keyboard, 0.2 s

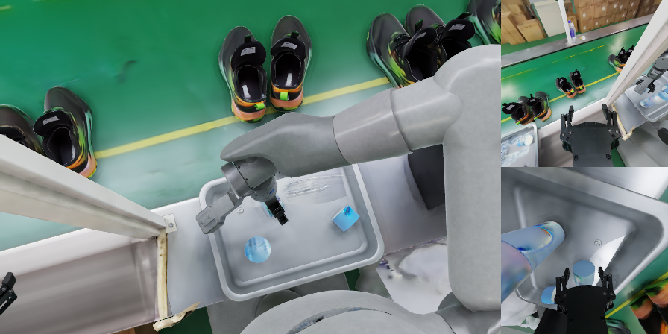R 46 909 121, 17 98 -10, -53 18 83, 70. L -380 602 -29, 6 58 81, 99 3 -10, 70. Camera 942, 0 98 22, 100 0 0

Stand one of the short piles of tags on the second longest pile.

R> x38
